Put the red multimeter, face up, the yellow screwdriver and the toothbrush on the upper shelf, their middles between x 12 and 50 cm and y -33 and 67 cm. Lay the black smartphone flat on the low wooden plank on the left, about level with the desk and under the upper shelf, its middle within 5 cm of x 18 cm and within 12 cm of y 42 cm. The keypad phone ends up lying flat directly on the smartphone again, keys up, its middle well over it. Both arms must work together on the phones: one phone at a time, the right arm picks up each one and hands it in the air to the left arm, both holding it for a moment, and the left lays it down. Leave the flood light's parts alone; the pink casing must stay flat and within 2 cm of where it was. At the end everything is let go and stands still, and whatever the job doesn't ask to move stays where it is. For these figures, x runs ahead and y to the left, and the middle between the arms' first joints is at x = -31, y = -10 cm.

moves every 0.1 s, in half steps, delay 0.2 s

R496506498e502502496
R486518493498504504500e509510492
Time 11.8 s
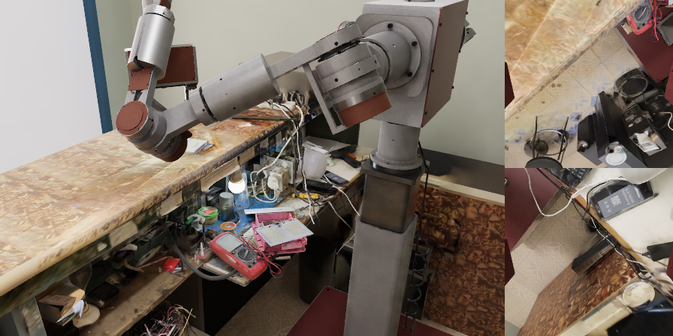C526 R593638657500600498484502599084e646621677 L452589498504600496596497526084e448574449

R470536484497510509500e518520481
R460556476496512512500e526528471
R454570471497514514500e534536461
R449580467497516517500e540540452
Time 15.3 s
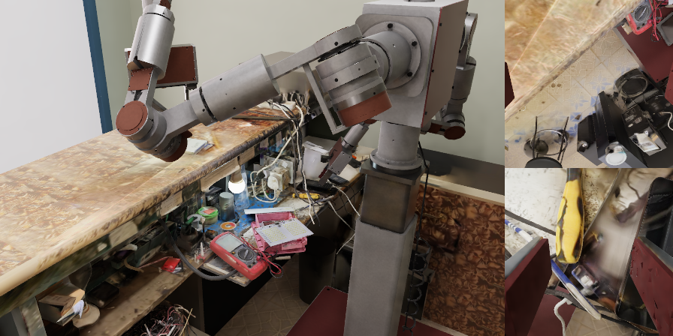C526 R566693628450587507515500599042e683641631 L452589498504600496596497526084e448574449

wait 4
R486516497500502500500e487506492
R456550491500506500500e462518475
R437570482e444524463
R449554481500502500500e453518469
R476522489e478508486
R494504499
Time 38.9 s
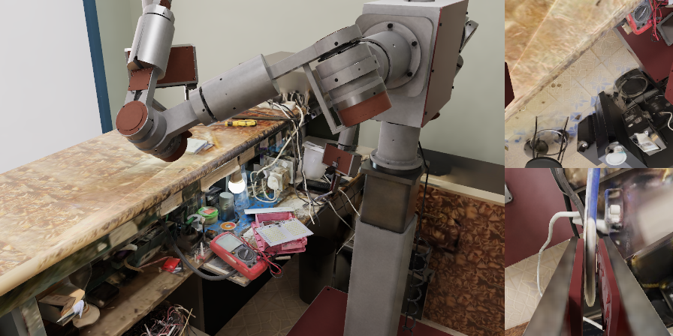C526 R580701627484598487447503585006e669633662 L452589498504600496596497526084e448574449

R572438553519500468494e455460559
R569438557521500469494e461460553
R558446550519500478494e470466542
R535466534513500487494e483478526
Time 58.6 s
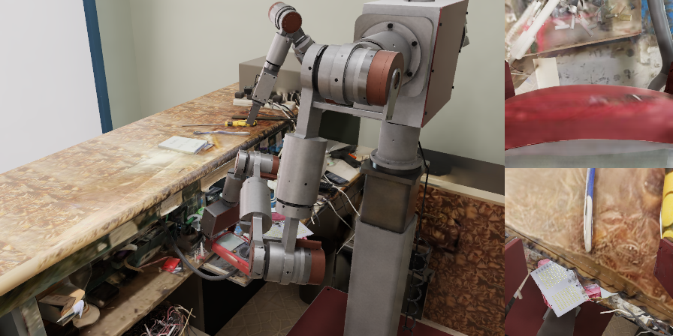C526 R500613574463593503508500600069e569601609 L478694528480596521567498575082e506641434

L586466488480520470490e447476540
L586458474478526471490e446472541
L580452461475528473490e446468541
L569446449471530478490e447466543
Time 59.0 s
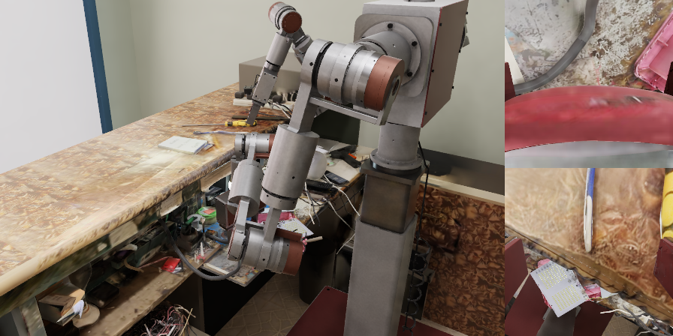C526 R500613574463593503508500600069e569601609 L497688526505600509575491565082e496636442

L557442441471532481490e450464540
L542440436473532484490e455464537
L527442436473530489490e461466531
L516448441474528491490e466468528
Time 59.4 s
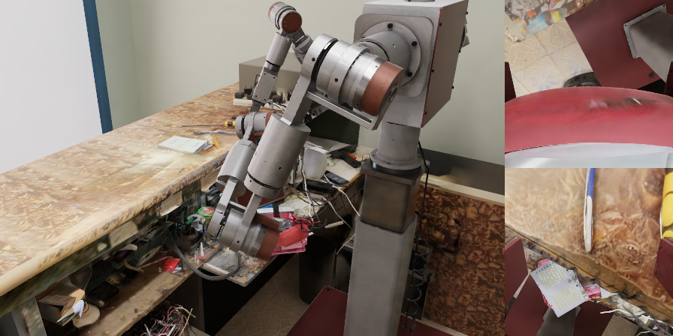C526 R500613574463593503508500600069e569601609 L512676514521597484587489548082e485629451

L508456451481522493490e471474522
L502466463486516497490e480480513
L500480478492510498490e489488509
L500492493e497496502
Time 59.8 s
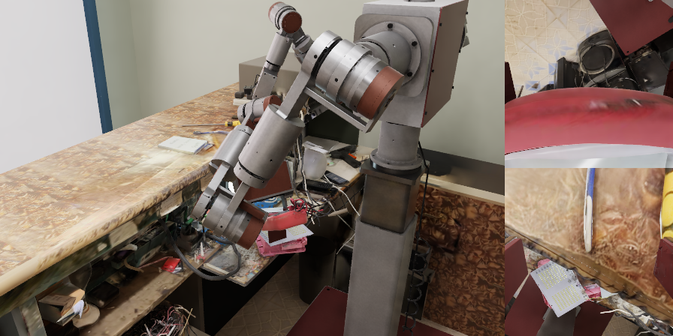C526 R500613574463593503508500600069e569601609 L515665503522591465594490533082e478624456

hold
hold
hold
hold
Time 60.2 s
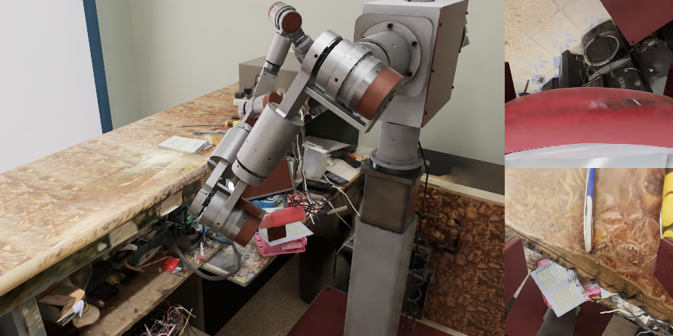C526 R500613574463593503508500600069e569601609 L515664501521590462595490530082e476621457

L487492499500498500490e488490496
L455468501503492498490e458462484
L418432507508484497490e427424469
L392392512514478496490e408390456
L383358516521474496490e405364441
L392332514527472497490e417352430
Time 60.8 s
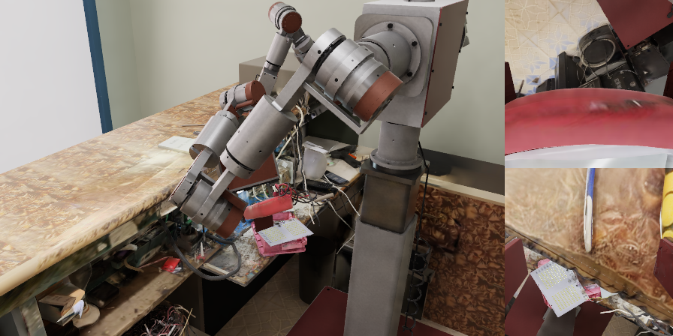C526 R500613574463593503508500600069e569601609 L503653502526591468592487537082e466610452

L410318512532476498490e437352424
L435328507535480498490e460370426
L458358502529486500490e479400437
L478410500517492501490e490438463
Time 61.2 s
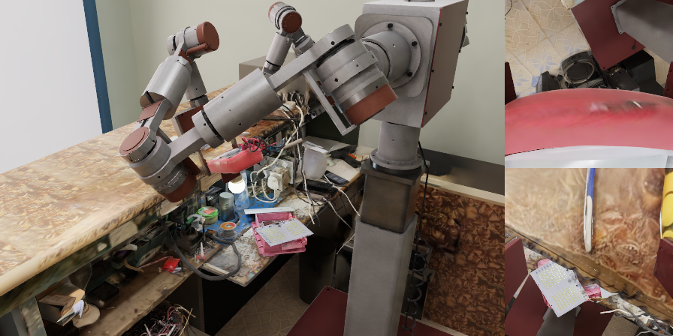C526 R500613574463593503508500600069e569601609 L482617505533594493583474549082e451582439

L493466500507496500490e497476485
L497494499
hold
hold
